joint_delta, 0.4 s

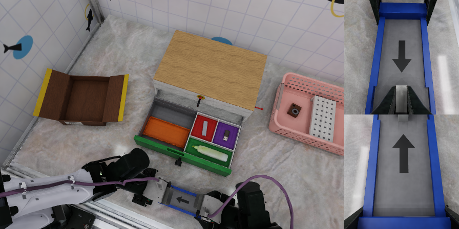R joints 32 84 26 -6 -38 -52, 170 -82 27, -2 70 -72, 100 4 0, 62. L joints -42 87 23 15 35 31, 167 29 44, 3 -79 -61, -100 -5 2, 10. Camera 144 0 753, 36 14 -92, 35 -94 0

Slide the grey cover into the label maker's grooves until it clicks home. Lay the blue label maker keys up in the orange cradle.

R498502500503497496486 L495497509504508501517
